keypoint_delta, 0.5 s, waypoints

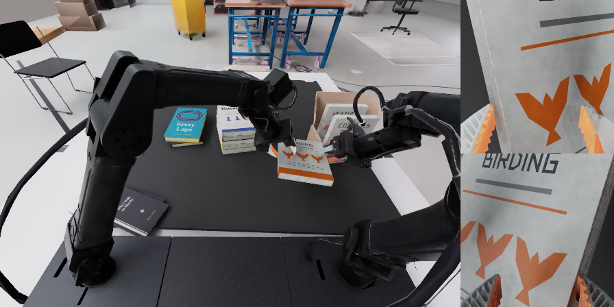R 270 389 385, -51 76 40, 84 54 4, 42. L 159 395 414, 56 83 4, 80 -54 -26, 48. Camera 539, 0 70 72, 100 0 0

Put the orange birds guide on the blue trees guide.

R462482561491494491480491502 L473456527518473505537482505
